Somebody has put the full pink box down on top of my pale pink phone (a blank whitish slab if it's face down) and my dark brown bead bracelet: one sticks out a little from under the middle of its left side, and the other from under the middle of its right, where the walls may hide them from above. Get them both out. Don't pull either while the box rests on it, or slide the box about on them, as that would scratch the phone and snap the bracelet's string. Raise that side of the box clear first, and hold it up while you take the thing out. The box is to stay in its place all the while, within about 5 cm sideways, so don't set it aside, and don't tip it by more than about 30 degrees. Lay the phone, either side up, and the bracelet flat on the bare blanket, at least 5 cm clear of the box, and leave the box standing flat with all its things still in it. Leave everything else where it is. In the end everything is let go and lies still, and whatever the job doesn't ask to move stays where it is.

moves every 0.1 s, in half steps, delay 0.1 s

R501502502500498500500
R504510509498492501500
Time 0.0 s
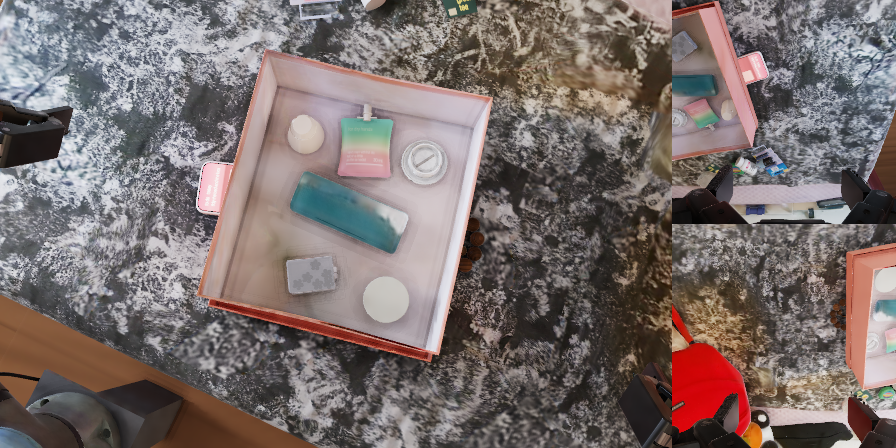C581 R577637234519588544409499542088 L435636297521588542410501544088

R507524519496482502500
R511538530495472503500
R514548540494462501500
R514562549493456504500
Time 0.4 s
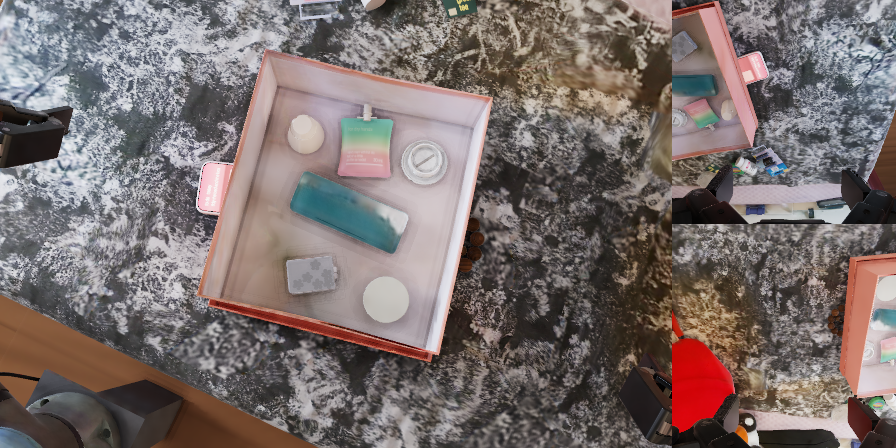C581 R578641237513589544405499531088 L435636297521588542410501544088

R513576556493448504500
R506588562496442504500
R502598566497436504500
R495608570498434505500
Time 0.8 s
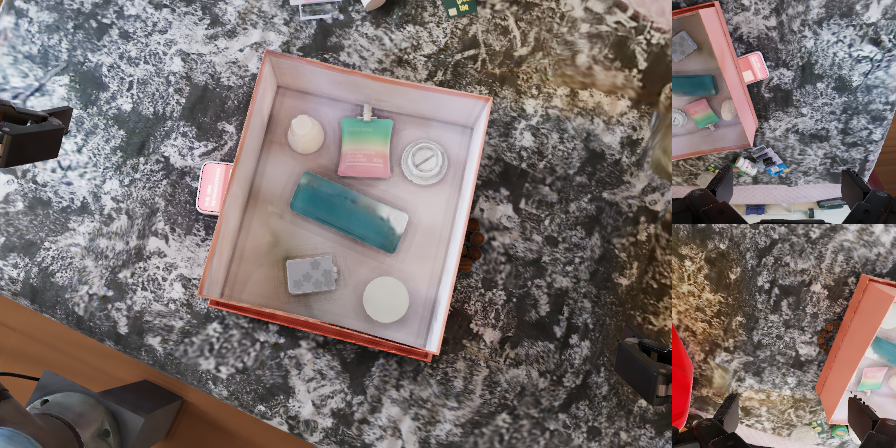C581 R580657249495591542400497494088 L435636297521588542410501544088

R489616571498432505500
R479622569501430506500
R470626564504428507500
R462630562507430510500
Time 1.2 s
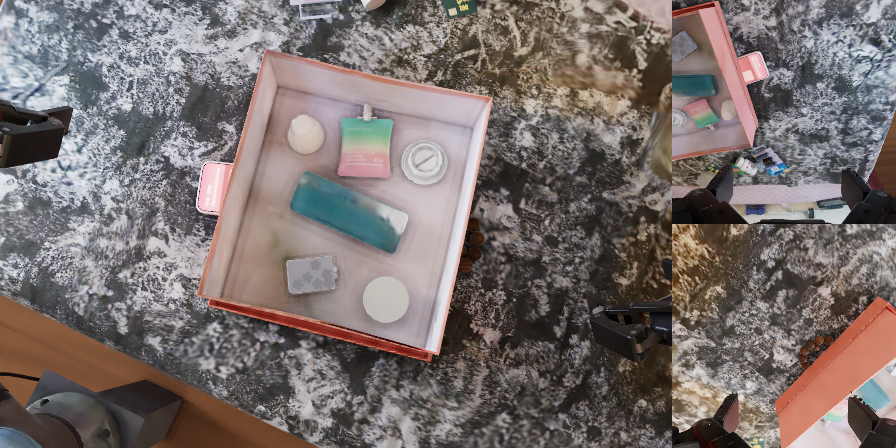C581 R578676259477591536410494457088 L435636297521588542410501544088

R453632557510432511500
R447630551512436510500
R441624543512438510500
R440616537513444512500
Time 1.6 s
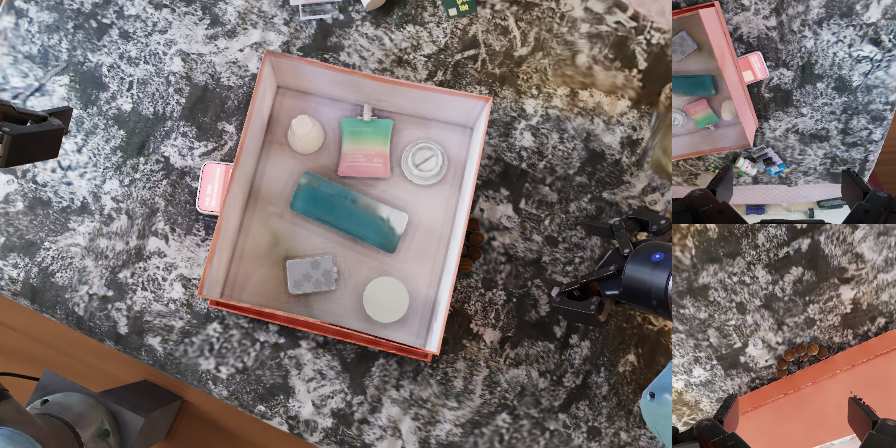C581 R570699269458587528436493424088 L435636297521588542410501544088

R440608528513448512500
R445596523514456511500
R449582514512462510500
R456566511509470509500
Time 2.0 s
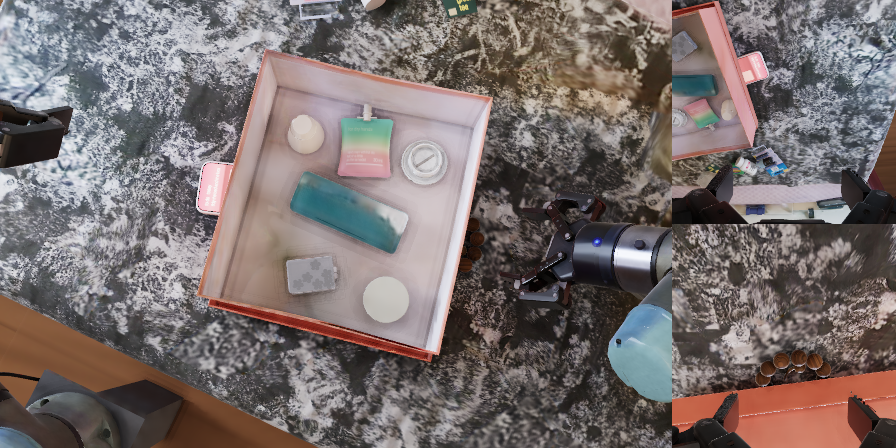C581 R560718274445582519463497407088 L435636297521588542410501544088

R465550506507478505500
R479530506505486502500
R490514503503494501500
R496504500
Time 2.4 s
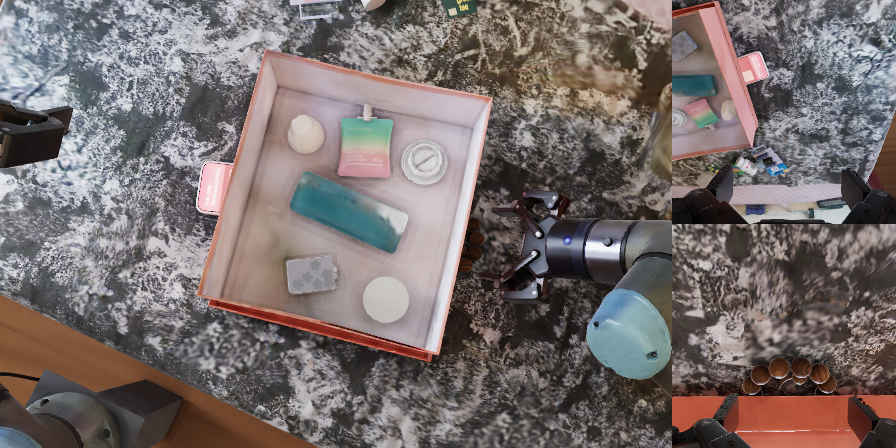C581 R554726275441579515475500403088 L435636297521588542410501544088

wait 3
L510502502497500499500
L538508508493500499500
L581518515483500497500
L627530521475500499500
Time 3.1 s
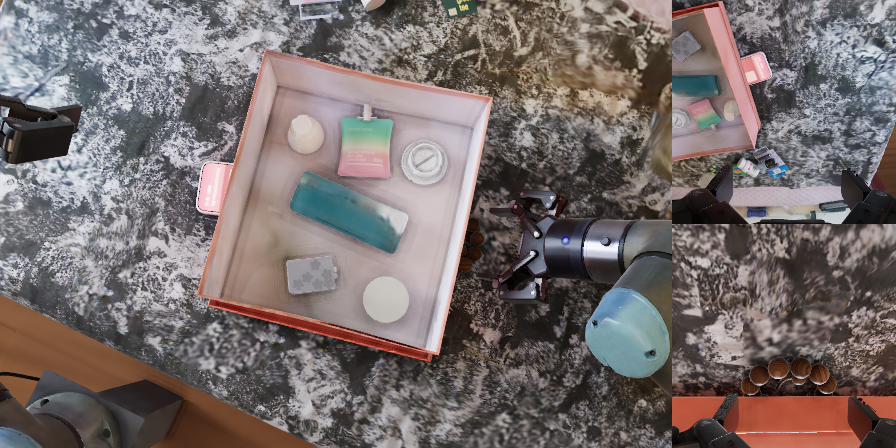C581 R554726275440579515475500403088 L441637298522590539410503544088

L665546520466500499500
L697564513461498502500
L720584501457496504500
L733602483455494509500
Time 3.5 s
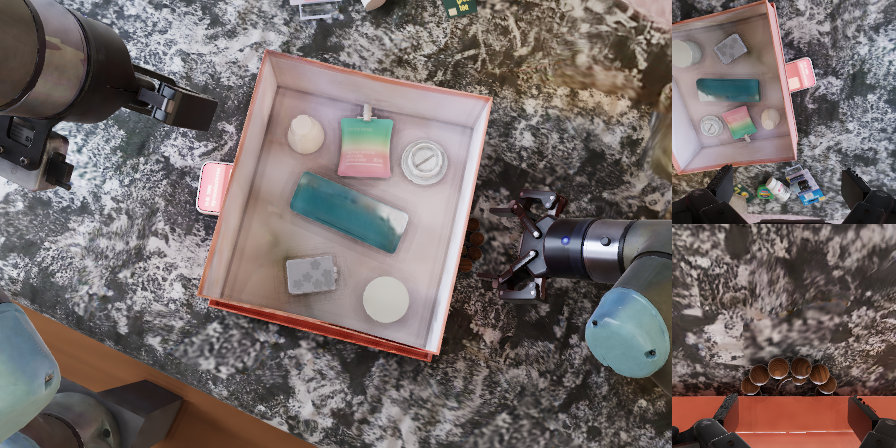C581 R554726275440579515475500403088 L474648301521596517410512541088

L738622465455492514500
L731636447456490520500
L716646432460490522500
L694648418464490522500
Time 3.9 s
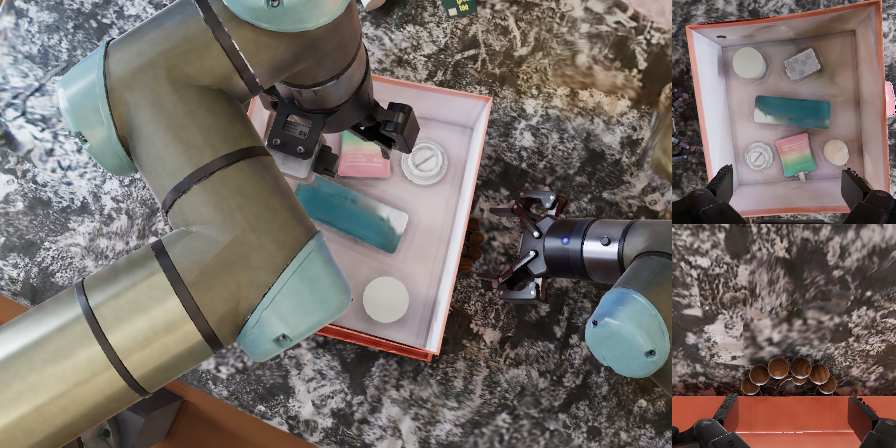C581 R554726275440579515475500403088 L511668294512599495407513533088

L665642415471490522500
L630626421477490521500
L596598436484492517500
L556564456489496510500
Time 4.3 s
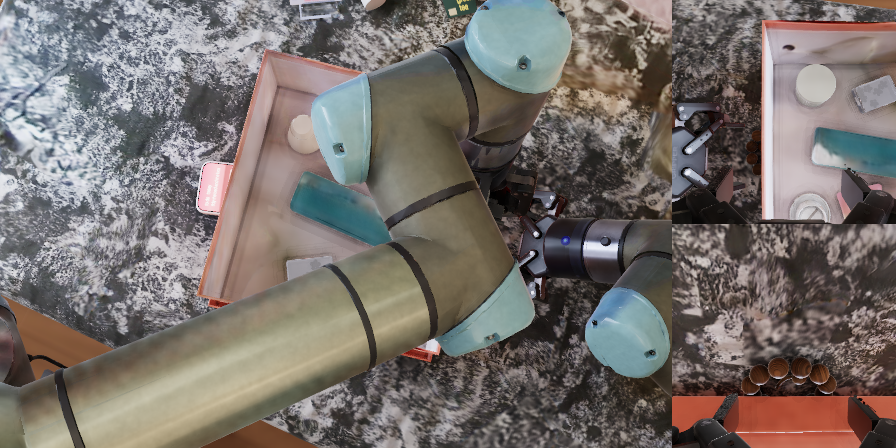C581 R554726275440579515475500403088 L539692280500597477404506526088

L525528478496498504500
L508506494
hold
hold
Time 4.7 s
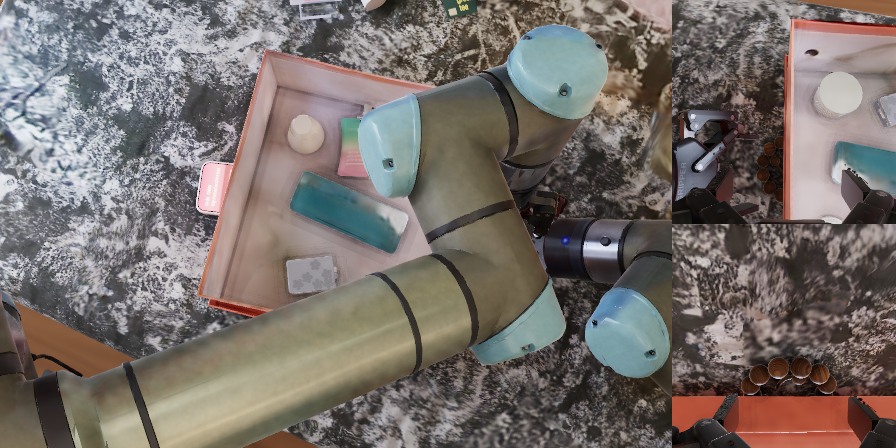C581 R554726275440579515475500403088 L544698276497597474403503524088

hold
hold
L497508504500500500489
L493514508500502500489
L491522509500502500478
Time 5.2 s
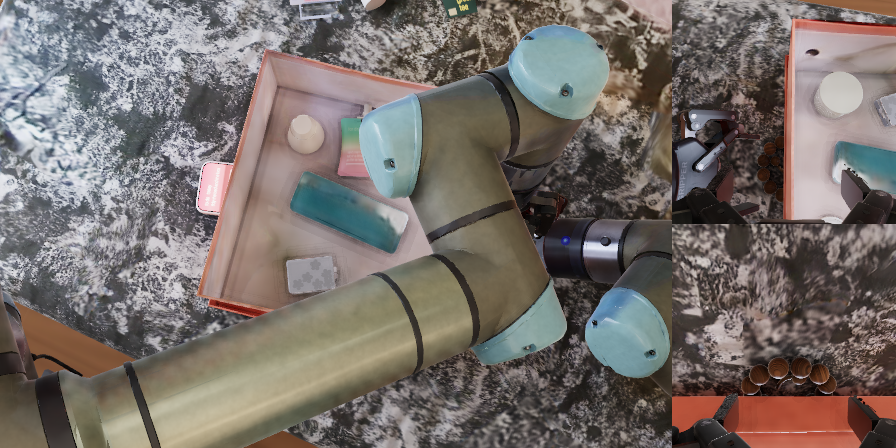C581 R554726275440579515475500403088 L544699276497597474403503524077

L493524508500502500488
L496526504500500500477
L497524504500500500488
L496524502500500500477
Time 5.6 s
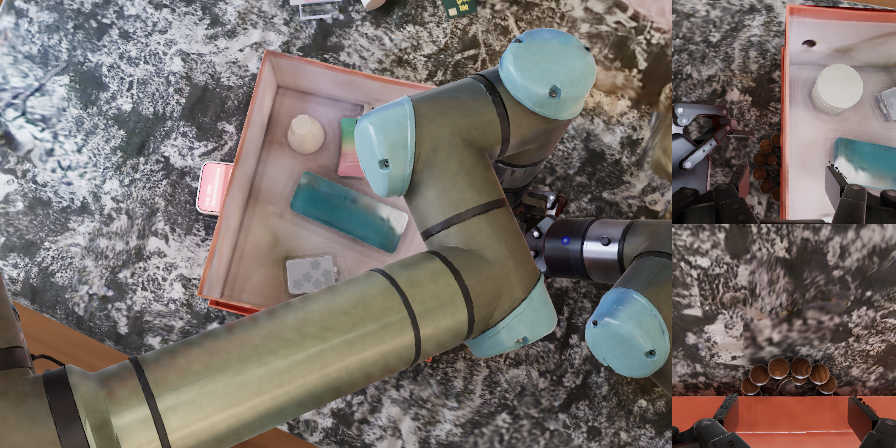C581 R554726275440579515475500403088 L543702277497597474403503525060

L498524501500500500488
L498520501500500500489
L500516500
L498508501500500500460
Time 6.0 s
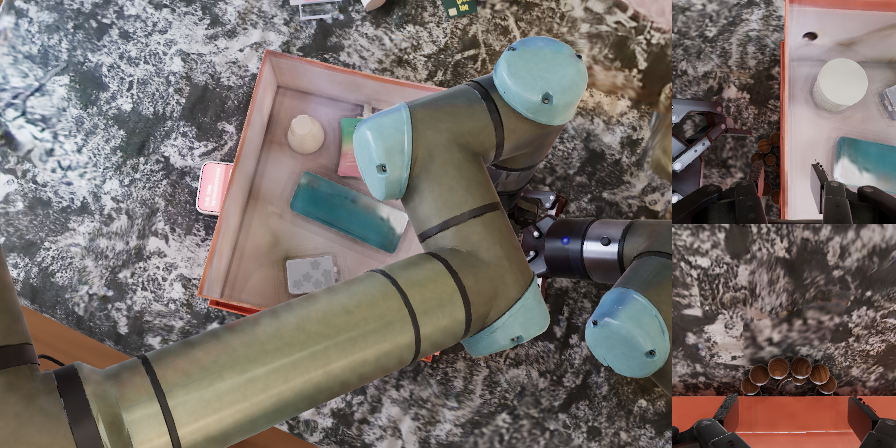C581 R554726275440579515475500403088 L543706277497597474403503525042

L498504501500500500460
L498502501500500500460
L498502501500500500475
L498502501500500500490
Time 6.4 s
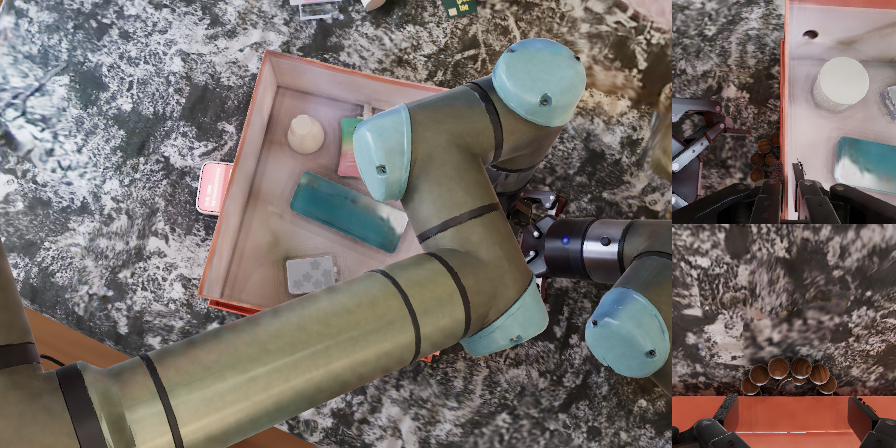C581 R554726275440579515475500403088 L543706277497597474403504525005

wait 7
L496494500
L494488501498500496496
L486472503497500490496
L482456505495500482496
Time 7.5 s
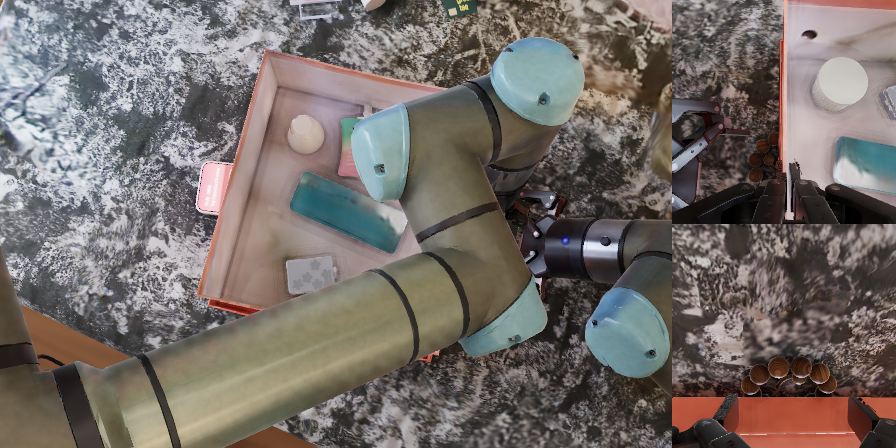C581 R554726275440579515475500403088 L542705277499596474403505525005

L477446507495500480496
L477446507495500480496
L480458505496500484496
L484468504498500487496
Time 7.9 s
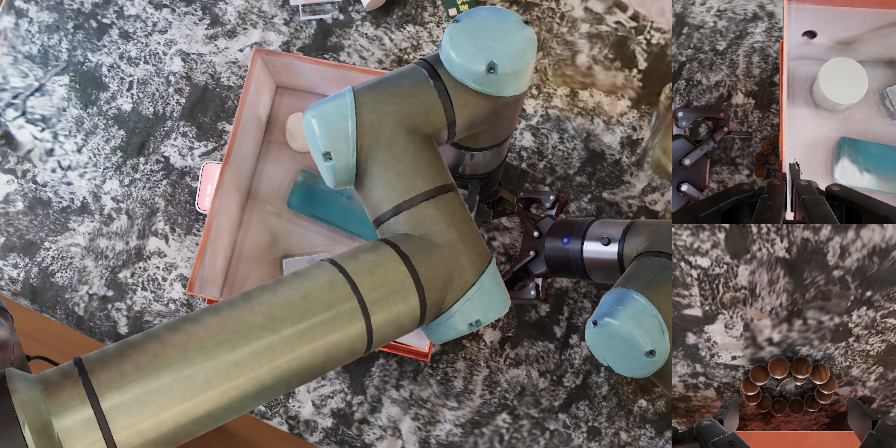C581 R554726275440579515475500403088 L538696279510595471405517524005

L492482502499500494496
L496490502
hold
hold
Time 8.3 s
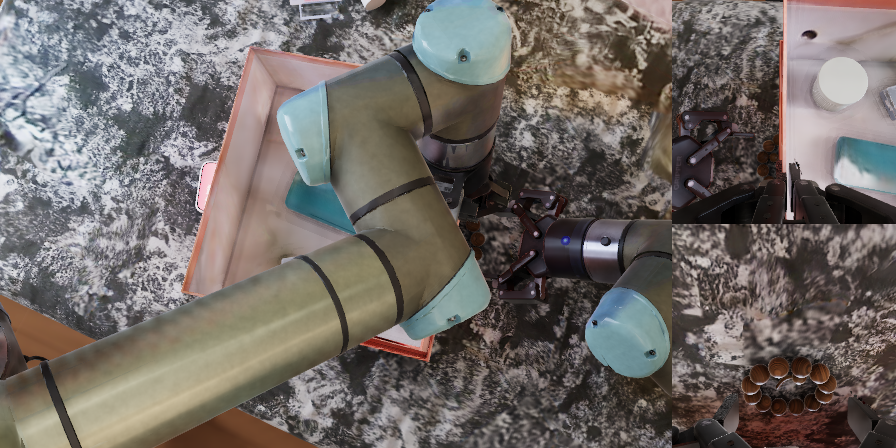C581 R554726275440579515475500403088 L537695279512595470405520524005

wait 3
R496502496501502502490
R491504491502502504490
R487504487502504504480
R488502486502504504489
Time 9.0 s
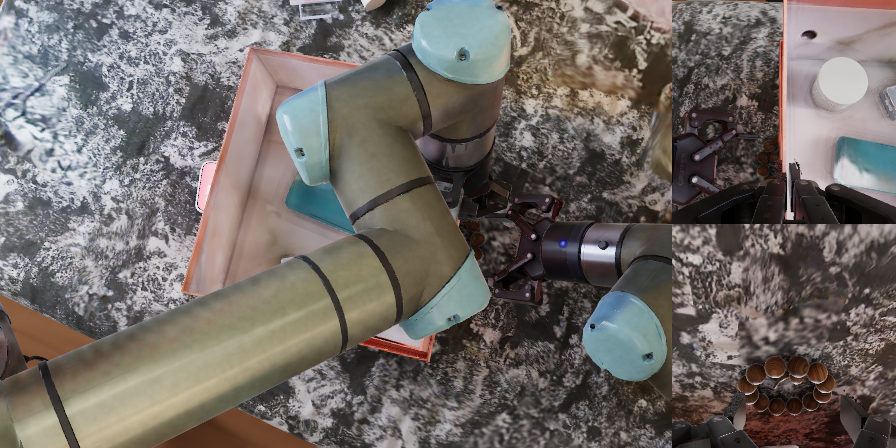C581 R553727275439578516475500403078 L537694279512595470405520524005

R487502487502506504479
R487504487500504504489
R487504487502504504479
R488504486502504504489
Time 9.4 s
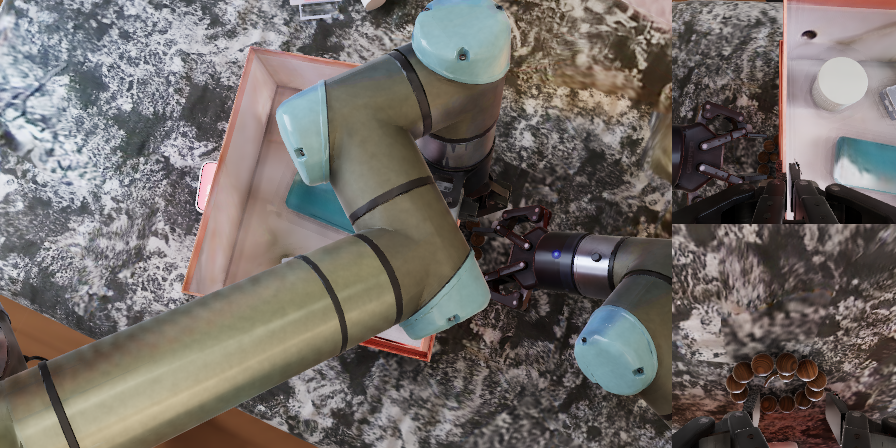C581 R550727272438576518472500404057 L537694279512595470405520524005

R487502484503506505485
R487502487502504504495
R487502487502504504500
R487504487502504504500
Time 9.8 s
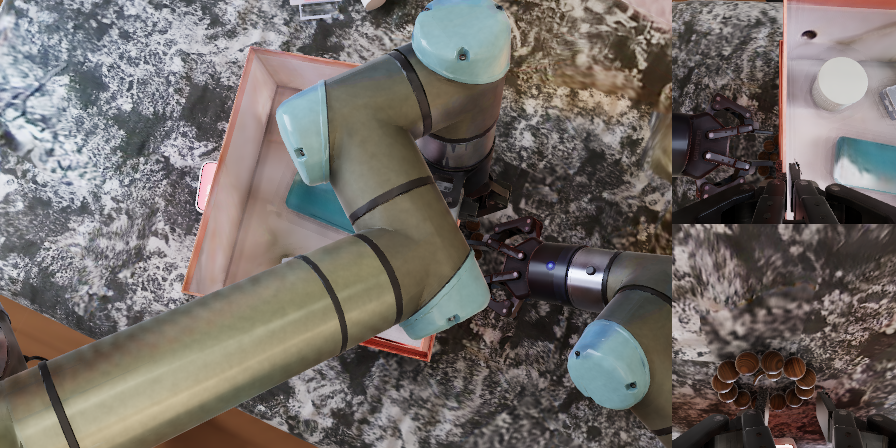C581 R547728270436574520470500405042 L537694279512595470405520524005

R487506487501506506500
R486508489502506504500
R486508494
R485510496501502502500
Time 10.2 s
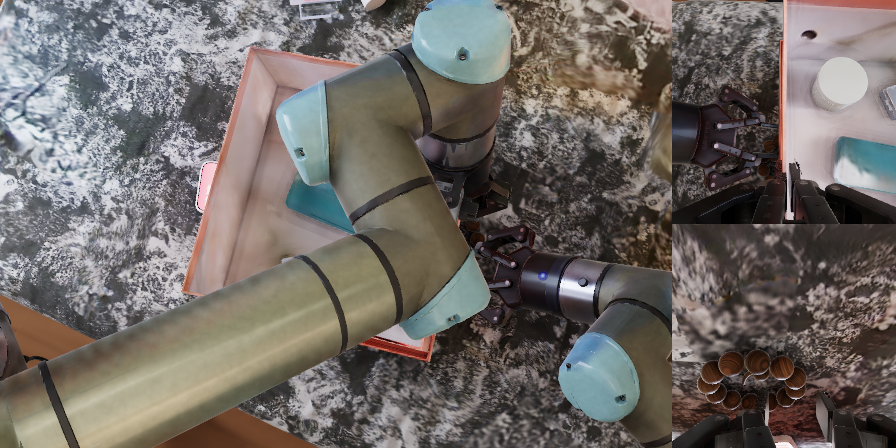C581 R545729268435573523467500406042 L537694279512595470405520524005

R487510500
R487512500
R487512502
R487512502
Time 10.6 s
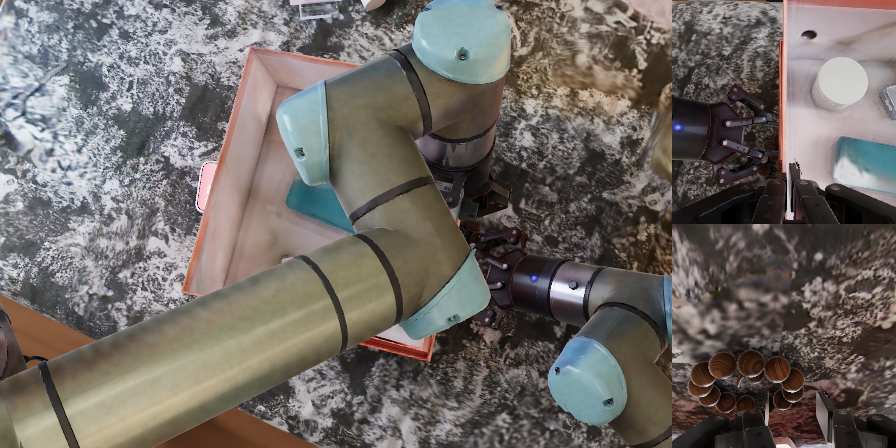C581 R543731268435572523467500406042 L537694279512595470405520524005

R488512504
R488512504
R488512504
R487512502
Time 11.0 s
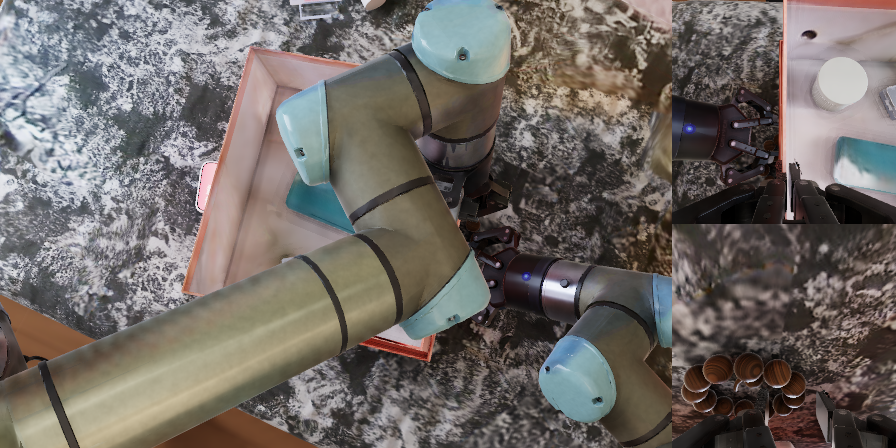C581 R541733269435572523467500406042 L537694279512595470405520524005

R491508500
R494508501
R494506501
R494508501
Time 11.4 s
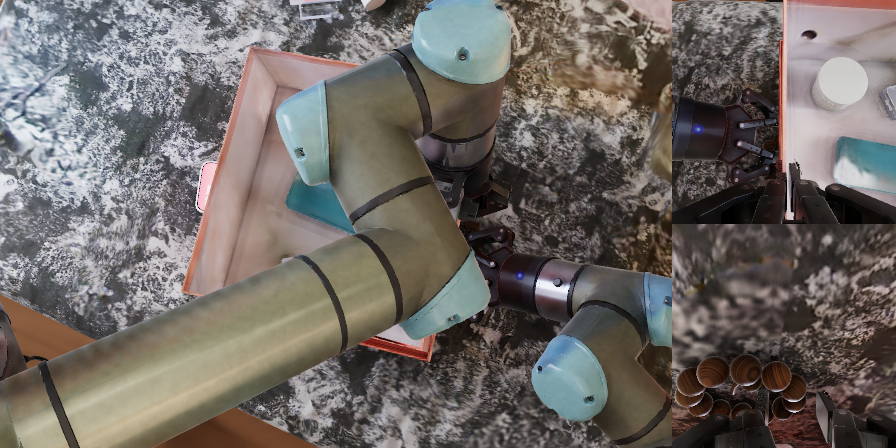C581 R540735269435572523467500406042 L537694279512595470405520524005

R491506500
R494506501
R494504501
R496504500
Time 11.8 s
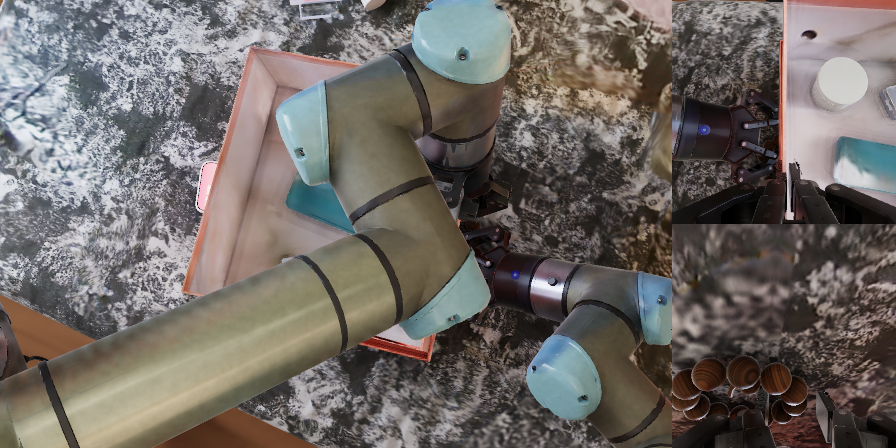C581 R539736269435572523467500406042 L537694279512595470405520524005

R497502499500500500460
R497502499500500500460
R500500500500500500460
R500500500500500500475
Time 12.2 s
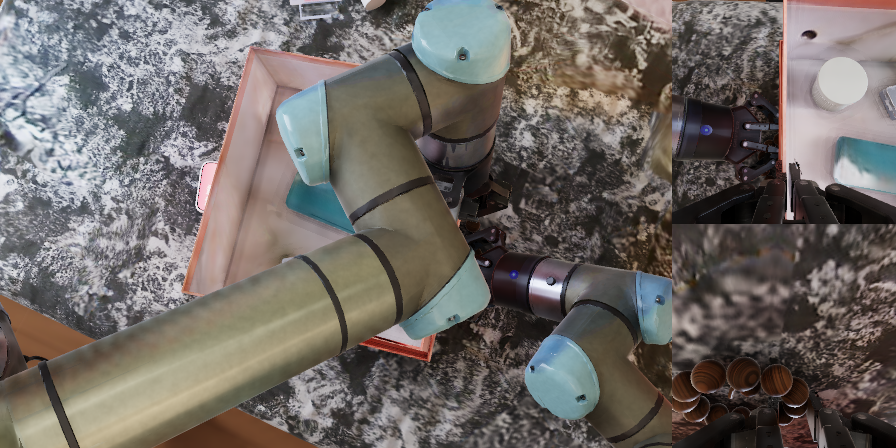C581 R538736269435572523467500406020 L537694279512595470405520524005

R499500498500500500481
R499500498500500500481
R499500498500500500481
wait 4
R502496499
R504490498
R509486496
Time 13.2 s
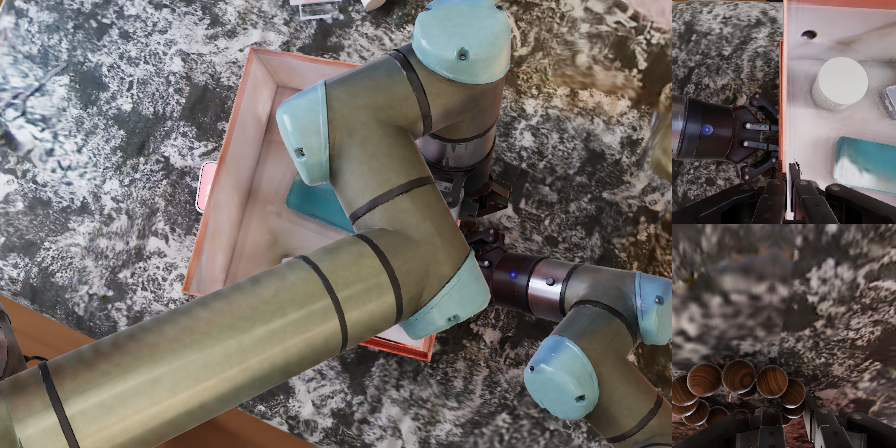C581 R538736269434572523467500406020 L537694279512595470405520524005

R514482497
R513486498
R507492501
R505496502
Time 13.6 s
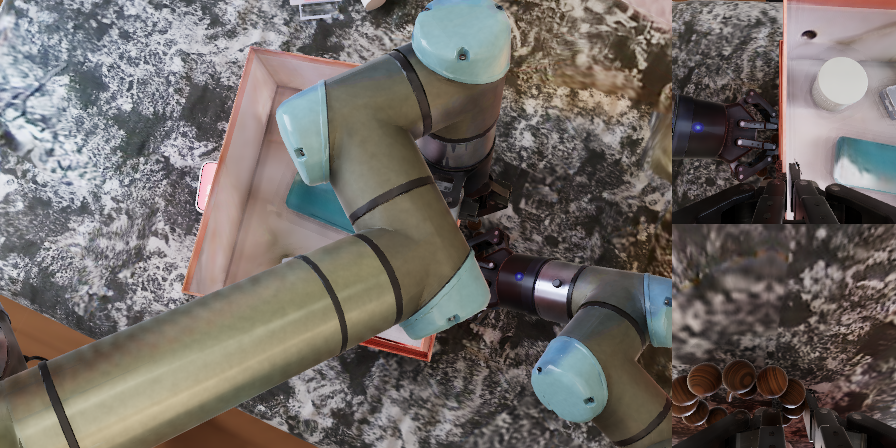C581 R539734268434572523467500406020 L537694279512595470405520524005

R505498502
R505498502
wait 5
R509500496
R520500490
R527500487
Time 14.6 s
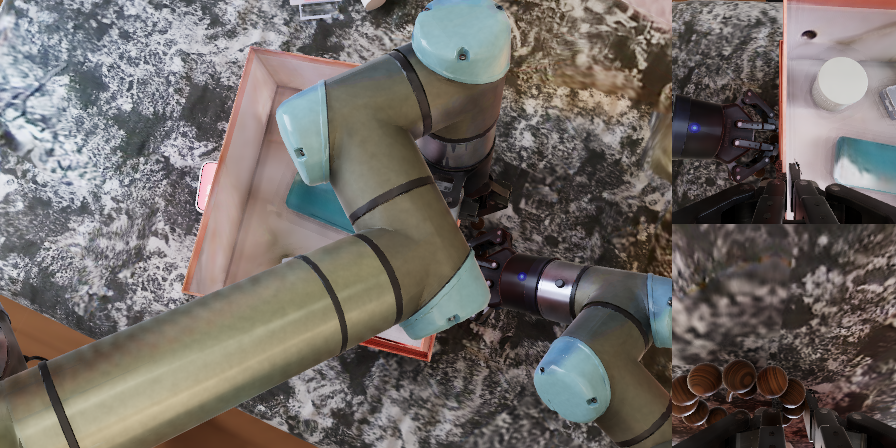C581 R541733268435572523467500406020 L537694279512595470405520524005

R527500487
R524500486
R526500485
R527500487
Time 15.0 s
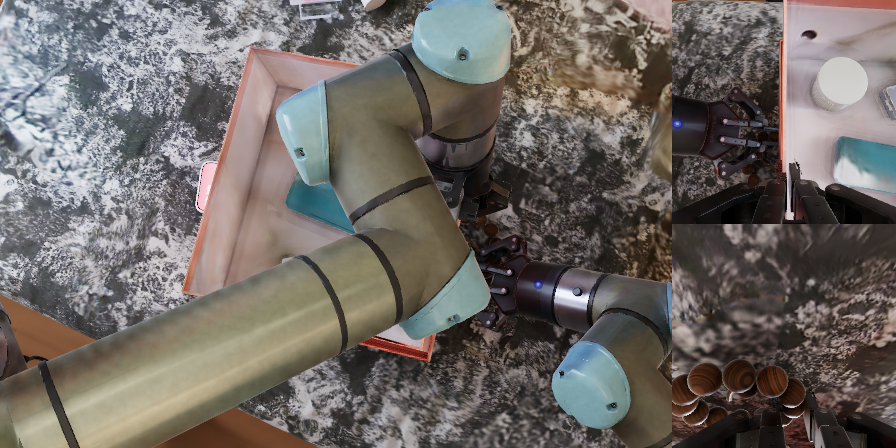C581 R546733266435572523467500406020 L537694279512595470405520524005

R527500487
R525502487
R524502486
R527502487
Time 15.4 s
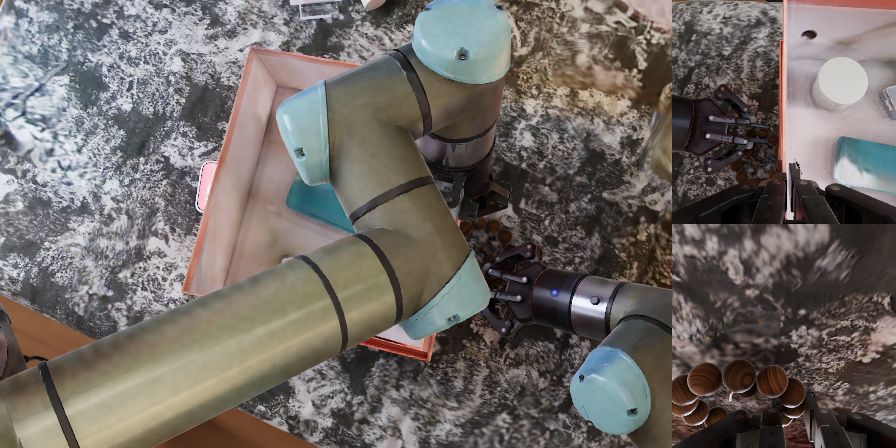C581 R551733263435572523467500406020 L537694279512595470405520524005

R526502485
R526502485
R524502486
R527502487 L505510497500500504496
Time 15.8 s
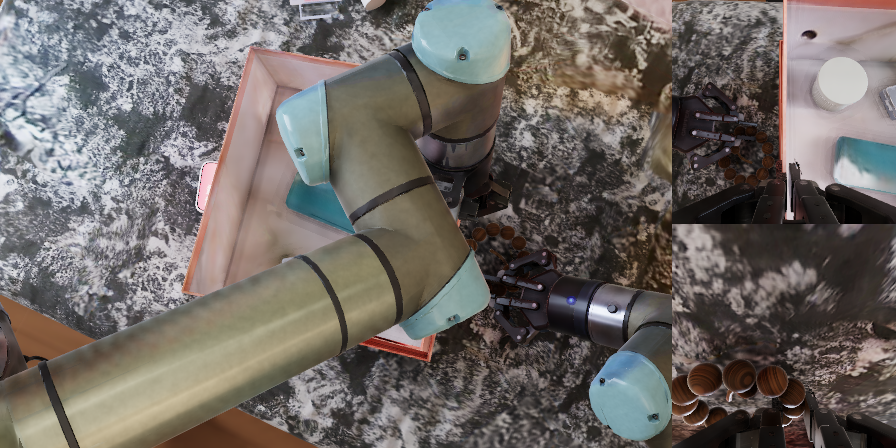C581 R555733261435572523467500406020 L537694279512595470405520524005

R527502487 L510518497502500508496
R526502485 L514528497503500510496
R524502486 L514528497503500510496
R524502486 L513530495503500510496
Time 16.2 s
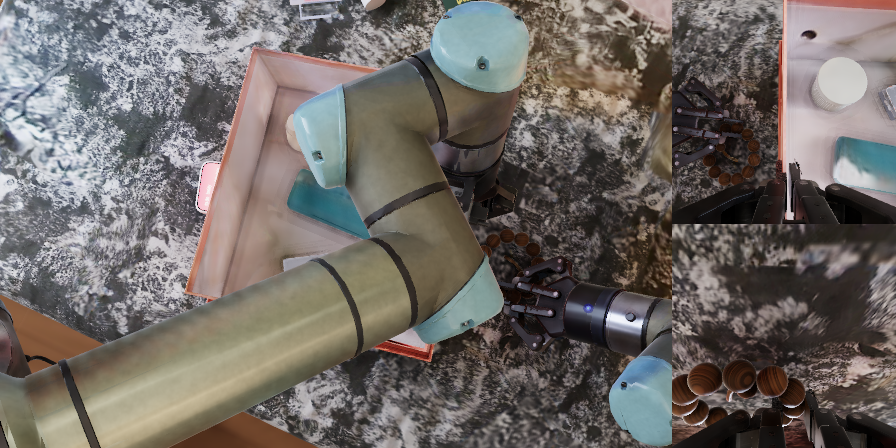C581 R560733259435572523467500406020 L539697278508595471404516525005

R525502487 L513530495502500513496
R526502485 L512530496502500513496
R526502485 L513530498502500513496
R524506486 L512532496503500510496
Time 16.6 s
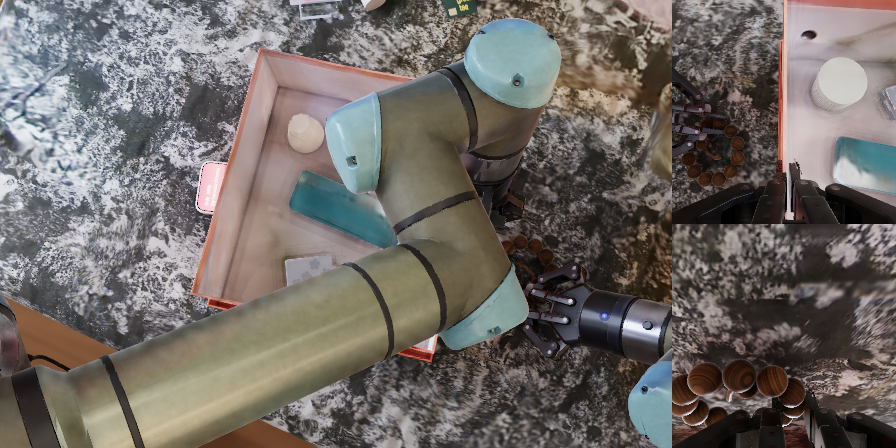C581 R566733256435572523467500406020 L541702278501596473403508525005

R523508488 L512532496503500510496
R514512493 L510532497503500510496
R508514494 L510532497503500510496
R501514497 L510530497503500510496
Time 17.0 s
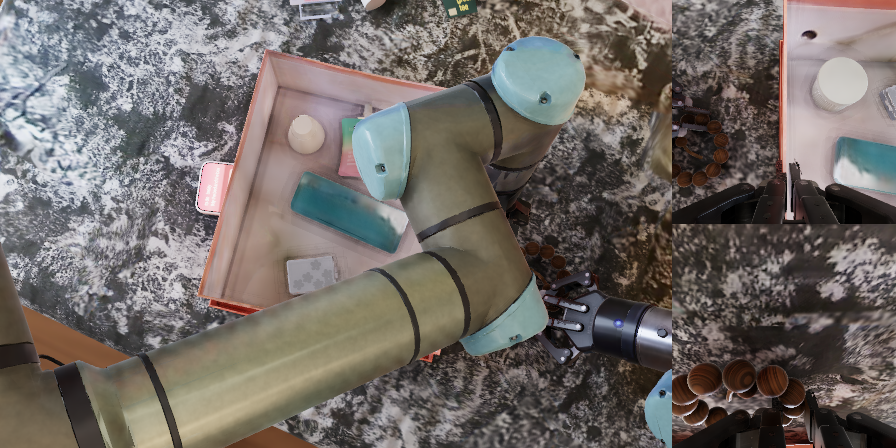C581 R569734254435572523467500406020 L543707277496597475403502525005

R501512497 L508528498504500512496
R497506499 L506520499503500510496
R497504499 L506516499502500508496
R497502499 L504512498
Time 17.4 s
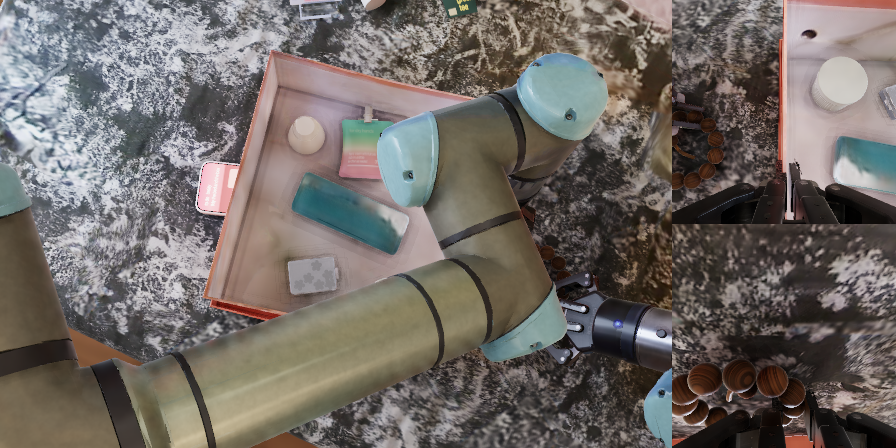C581 R569736254435572523467500406020 L544711277490597476403497525005

R497502499 L504510498
R497502499499500503517 L502508499501500502526
R497502499498500501517 L500506500499500503526
R497502499500500500517 L500506500499500503526
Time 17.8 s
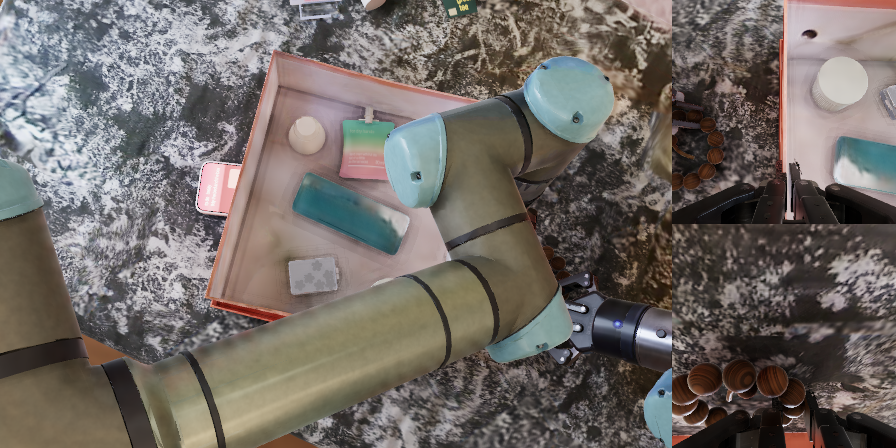C581 R569736254434572523467500406027 L545711277489597476403495525017

R500500500500500500509 L497504499499500503513
L500506500
L498504501
hold
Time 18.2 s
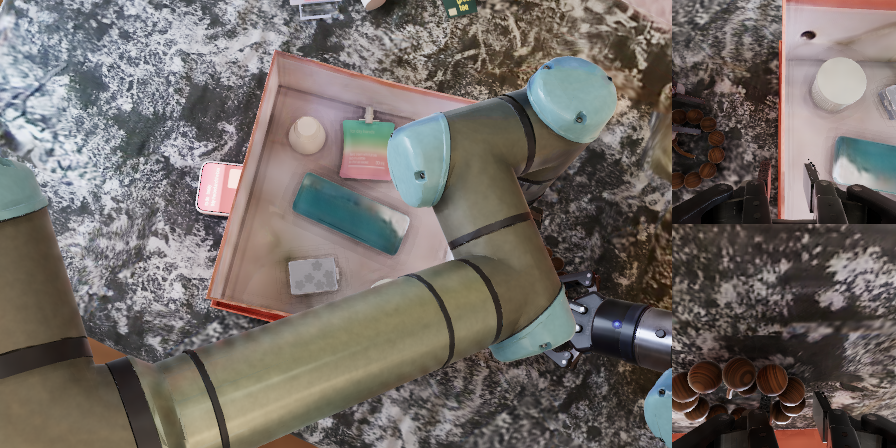C581 R569736254434572523467500406036 L545712277488596476403495525030

hold
hold
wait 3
R515482495 L502486499500500500540
R529464490 L502472499500500500540
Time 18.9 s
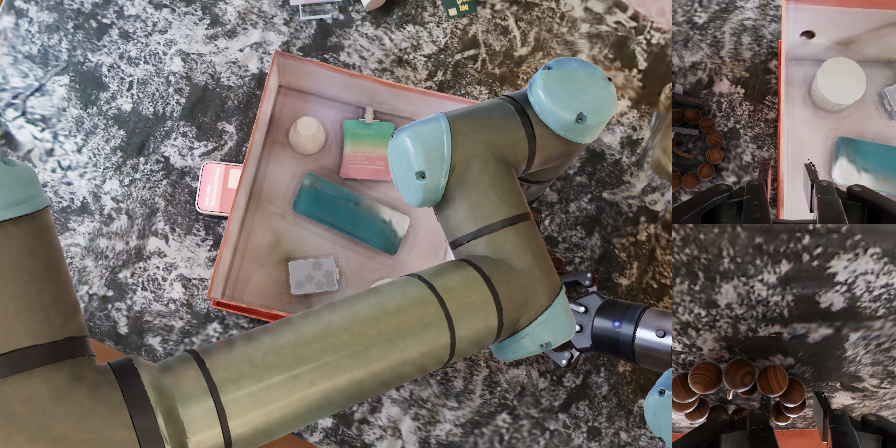C581 R569736254434571523467499406036 L545712277488596476403494525031

R530436489497500490500 L502456499501500497540
R519422493495500480500 L500448500501500497540
R505410497491500469516 L496446500501506497532
R496412500487500466516 L494446501500512500519
